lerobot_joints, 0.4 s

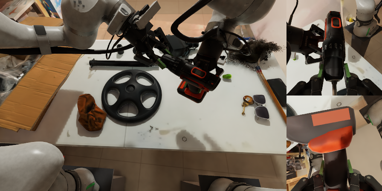R joints 6 10 0 -116 25 80 45, 359 -146 250, -71 33 -62, -57 -79 24, 46. L joints -115 -54 83 -126 -6 125 98, 409 -38 335, -39 -76 -53, -84 52 -13, 42. Camera 73 3 699, 48 7 -88, 6 -100 -4
{"right_j1.pos": 6.2, "right_j2.pos": 9.8, "right_j3.pos": 0.5, "right_j4.pos": -116.2, "right_j5.pos": 24.6, "right_j6.pos": 79.8, "right_j7.pos": 44.9, "right_grip.pos": 51, "left_j1.pos": -114.6, "left_j2.pos": -54.0, "left_j3.pos": 83.0, "left_j4.pos": -126.3, "left_j5.pos": -5.5, "left_j6.pos": 124.8, "left_j7.pos": 97.9, "left_grip.pos": 47}

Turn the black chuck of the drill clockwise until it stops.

{"right_j1.pos": 6.1, "right_j2.pos": 9.8, "right_j3.pos": 0.5, "right_j4.pos": -116.2, "right_j5.pos": 24.8, "right_j6.pos": 79.7, "right_j7.pos": 44.8, "right_grip.pos": 7, "left_j1.pos": -114.9, "left_j2.pos": -54.0, "left_j3.pos": 83.1, "left_j4.pos": -126.0, "left_j5.pos": -5.6, "left_j6.pos": 124.9, "left_j7.pos": 98.0, "left_grip.pos": 76}
